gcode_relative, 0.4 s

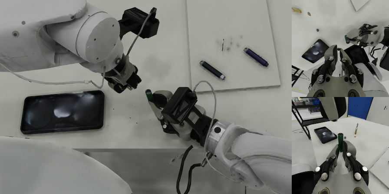R 391 -45 69, 47 88 0, 88 -47 0, 11. L 396 -5 138, 15 -9 -98, -52 -86 0, 7. Camera 3 -215 860, 44 21 -87, 12 -98 -17

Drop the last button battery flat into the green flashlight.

T1 G91 G1 X0.0 Y0.0 Z0.0 A0.0 B0.0 C0.0 S0.0
T2 G91 G1 X-0.8 Y-17.7 Z-3.2 A0.1 B-0.1 C2.7 S0.0
